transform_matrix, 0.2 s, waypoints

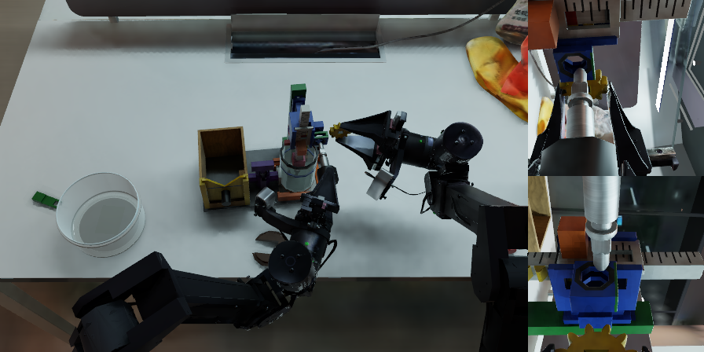R 497 -115 176, 18 98 5, -2 -5 100, 39. L 398 -82 177, 96 -25 11, -11 -2 99, 33. Camera -4 -5 852, 51 4 -86, 6 -100 0
right matrix: -0.984 -0.018 0.180 0.497 0.181 -0.047 0.982 -0.115 -0.009 0.999 0.050 0.176; gripper: 0.039
left matrix: 0.247 -0.114 0.962 0.398 0.968 -0.018 -0.251 -0.082 0.046 0.993 0.106 0.177; gripper: 0.033

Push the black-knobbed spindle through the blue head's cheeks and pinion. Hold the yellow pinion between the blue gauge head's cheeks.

right matrix: -0.981 -0.017 0.195 0.497 0.196 -0.056 0.979 -0.113 -0.005 0.998 0.058 0.176; gripper: 0.000
left matrix: 0.253 -0.116 0.961 0.398 0.966 -0.026 -0.257 -0.082 0.054 0.993 0.105 0.176; gripper: 0.000
